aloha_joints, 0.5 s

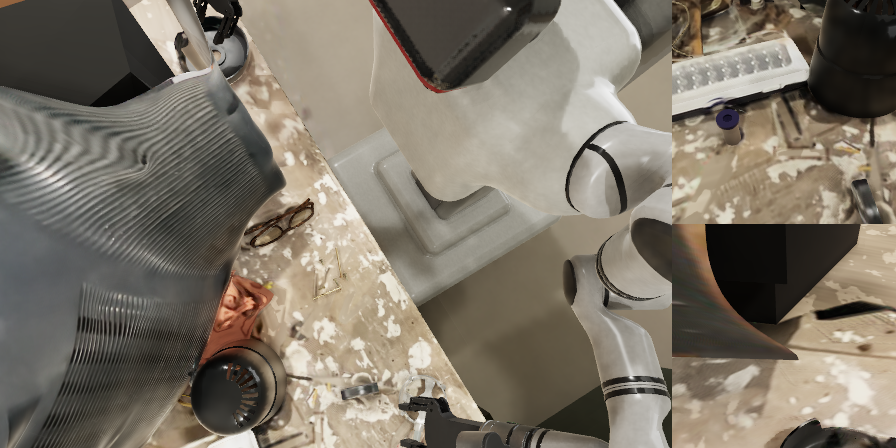R joints -26 127 -36 -109 -120 -94 109, 202 -393 109, 63 12 -76, 20 -98 2, 48. L joints 10 -123 37 107 127 103 -108, 249 347 110, 54 -29 -79, -48 -88 -1, 44. Camera 260 147 849, -9 -16 -98, -86 50 0
[0.174, -2.143, 0.640, 1.862, 2.225, 1.801, -1.885, 0.72, -0.457, 2.225, -0.621, -1.909, -2.089, -1.639, 1.907, 0.78]

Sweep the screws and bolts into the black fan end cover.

[0.287, -2.178, 0.789, 2.002, 2.276, 1.810, -1.959, 0.62, -0.873, 2.259, -0.930, -1.912, -1.877, -1.381, 1.801, 0.68]
